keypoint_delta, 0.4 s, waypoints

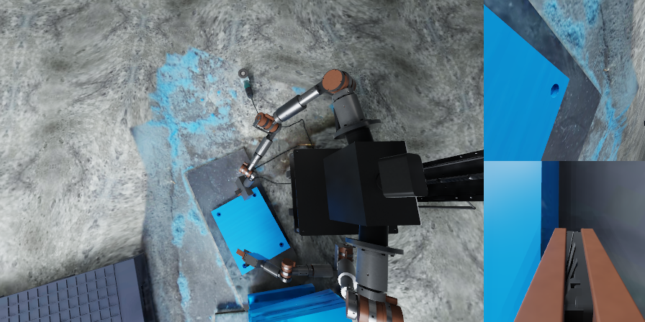R -9 1441 67, -29 89 -35, -45 20 87, 0. L 7 1279 -278, -77 56 30, -52 -83 20, 67. Camera 1497, 0 98 21, 100 0 0

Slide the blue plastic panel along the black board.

R506500487499498498499498498 L500500500502504499498496501
